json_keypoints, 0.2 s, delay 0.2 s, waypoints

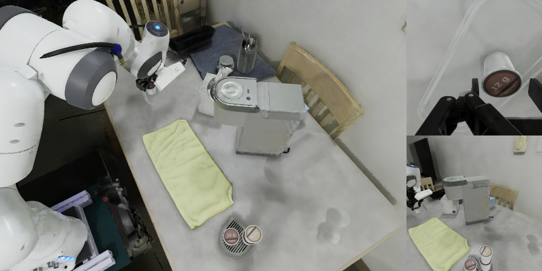R 483 431 53, -12 30 -95, -94 -35 1, 64. Camera 291 -336 888, 27 44 -86, 86 -51 0
{"arm": {"points": [497.3, 395.5, 166.9, 521.8, 445.9, 52.8, 443.5, 416.5, 53.7]}}

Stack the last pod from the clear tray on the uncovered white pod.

{"arm": {"points": [499.5, 395.7, 160.7, 525.8, 444.6, 46.3, 446.9, 416.5, 46.9]}}
